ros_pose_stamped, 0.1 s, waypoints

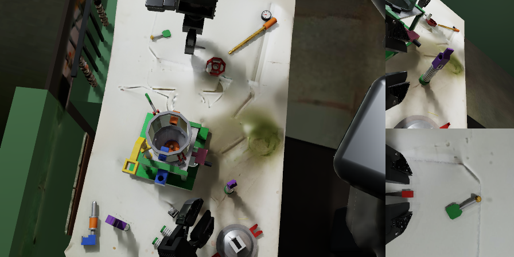R 463 -380 26, 9 1 -100, 11 -99 -1, 30. L 305 87 80, -23 -88 -42, -60 47 -65, 30. Camera 304 198 1105, 8 -29 -96, -97 -26 0
right_pose: {position: {x: 0.4627, y: -0.3801, z: 0.0260}, orientation: {x: -0.998, y: -0.054, z: -0.043, w: 0.005}}
right_gripper: {position: 0.0296}
left_pose: {position: {x: 0.3052, y: 0.0873, z: 0.0802}, orientation: {x: 0.216, y: -0.816, z: 0.466, w: 0.266}}
left_gripper: {position: 0.0305}

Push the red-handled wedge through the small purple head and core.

right_pose: {position: {x: 0.4619, y: -0.3810, z: 0.0141}, orientation: {x: -0.998, y: -0.053, z: -0.046, w: 0.007}}
right_gripper: {position: 0.0274}
left_pose: {position: {x: 0.3053, y: 0.0882, z: 0.0804}, orientation: {x: 0.217, y: -0.815, z: 0.467, w: 0.266}}
left_gripper: {position: 0.0310}
